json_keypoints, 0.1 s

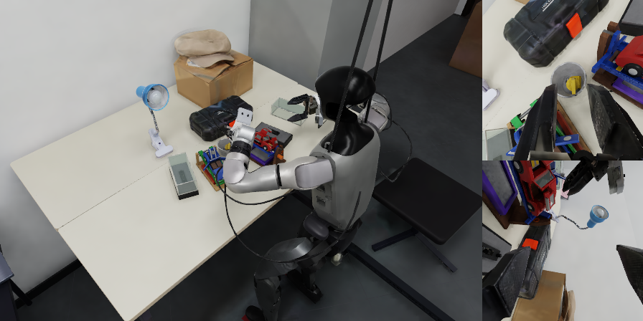R 307 -160 157, 46 88 -15, -3 18 98, 82. L 383 56 127, 66 -42 -62, -71 -61 -35, 27. Camera -321 718 961, 50 -50 -71, -70 -71 0
{"right": {"points": [251.8, -265.1, 174.4, 308.3, -169.0, 106.8, 304.9, -150.6, 207.1]}, "left": {"points": [304.3, 106.5, 202.1, 366.6, 41.7, 119.1, 400.4, 70.7, 135.4]}}

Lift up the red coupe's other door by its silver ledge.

{"right": {"points": [249.4, -266.8, 171.3, 305.1, -171.8, 101.6, 304.1, -152.4, 201.5]}, "left": {"points": [302.9, 105.5, 204.8, 358.3, 36.9, 118.9, 400.4, 62.5, 143.2]}}
